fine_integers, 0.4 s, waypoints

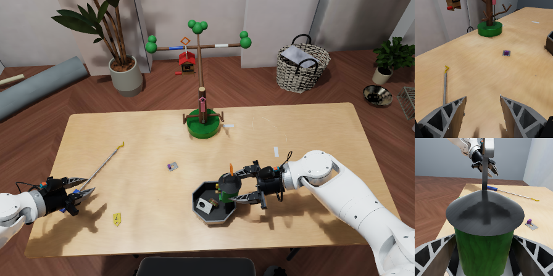R 400 -73 142, -7 94 -33, 100 8 0, 56. L 426 365 103, 61 -59 -52, -71 -70 -5, 37. Camera 5 -15 974, 57 1 -82, 1 -100 -1
39993,-7282,14219,-13853,-14985,-9838,5583,42622,36532,10314,22763,-9858,12992,3716

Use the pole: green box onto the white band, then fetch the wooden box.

40007,-7304,14227,-13856,-14985,-9843,1553,39283,47614,4150,23714,-6539,14677,3739
